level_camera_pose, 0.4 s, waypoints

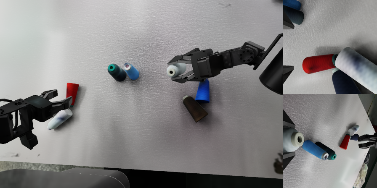R 10 558 165, -85 53 0, -21 -33 92, 42. L -396 579 94, 27 82 50, -92 6 39, 64. Camera 698, -17 97 16, 98 17 0
R503639291415553500479467592042 L401645273527582550408506539064

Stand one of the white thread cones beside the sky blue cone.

R491641297405529512510492599000 L393646269513588545403502522066
